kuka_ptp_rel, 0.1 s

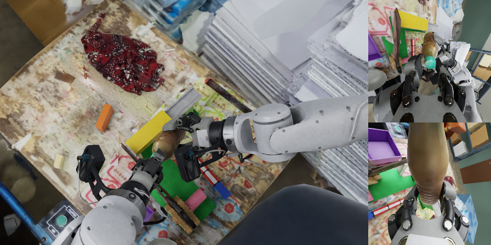R joints -37 -19 18 -129 -67 -2 24, 411 -105 197, 63 60 -48, 74 -28 62, 52. L joints 17 -50 -21 -125 -75 57 13, 367 -38 280, 35 -63 -69, 14 -70 70, 28. Camera 205 23 998, 25 -21 -95, -64 -77 0

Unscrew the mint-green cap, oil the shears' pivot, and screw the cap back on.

R: PTP_REL {A1 0.02, A2 0.00, A3 0.00, A4 0.02, A5 0.06, A6 -0.08, A7 0.05}
R: GRIP(10.7)
L: PTP_REL {A1 1.86, A2 -0.88, A3 -2.02, A4 0.02, A5 -8.64, A6 -1.80, A7 8.06}
L: GRIP(0.0)
